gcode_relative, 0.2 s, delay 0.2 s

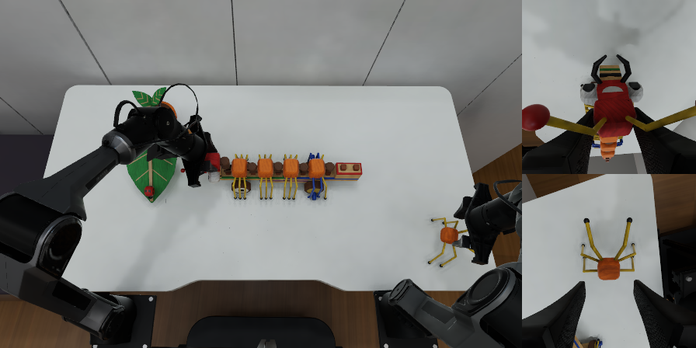R 156 -448 135, 1 1 -100, -96 28 -1, 58. L 330 105 132, 6 -38 -92, 100 2 6, 40. Camera -1 -1 854, 38 -1 -93, -2 -100 1

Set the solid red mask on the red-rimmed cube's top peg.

T1 G91 G1 X0.0 Y0.0 Z0.0 A0.0 B0.0 C0.0 S58.3
T2 G91 G1 X-0.1 Y0.0 Z-2.3 A0.0 B0.0 C0.0 S0.0
